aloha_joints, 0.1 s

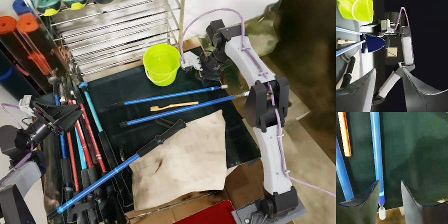R joints -6 145 136 -78 -28 -82, 498 -313 42, 9 46 -88, 97 -23 -2, 32. L joints 0 127 73 59 62 -96, 491 147 175, 47 -88 4, 1 5 100, 40. Camera 68 17 886, 39 -16 -91, -39 -92 0
[0.004, 2.213, 1.267, 1.025, 1.090, -1.676, 0.46, -0.102, 2.537, 2.373, -1.355, -0.483, -1.424, 0.36]

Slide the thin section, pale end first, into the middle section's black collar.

[-0.034, 2.242, 1.266, 1.062, 1.006, -1.706, 0.45, -0.094, 2.542, 2.403, -1.364, -0.509, -1.433, 0.35]
